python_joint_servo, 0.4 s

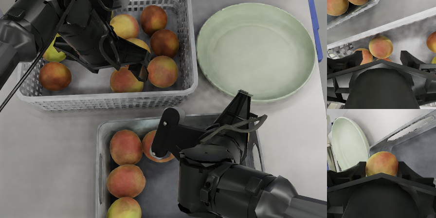R joints 56 100 -64 -47 61 17, 302 -89 83, 61 -25 -75, -68 33 -66, 51. L joints -21 119 -103 -12 67 0, 424 95 75, 13 -25 -96, 31 93 -20, 79. Camera 3 1 726, 47 2 -88, 1 -100 -2
right.servo_j([0.973, 1.744, -1.122, -0.824, 1.063, 0.304])
right.gripper.move(0.051)
left.servo_j([-0.361, 2.080, -1.798, -0.204, 1.165, 0.003])
left.gripper.move(0.079)

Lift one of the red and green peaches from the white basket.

right.servo_j([0.951, 1.783, -1.076, -0.863, 0.994, 0.359])
right.gripper.move(0.047)
left.servo_j([-0.372, 2.165, -1.839, -0.208, 1.184, 0.006])
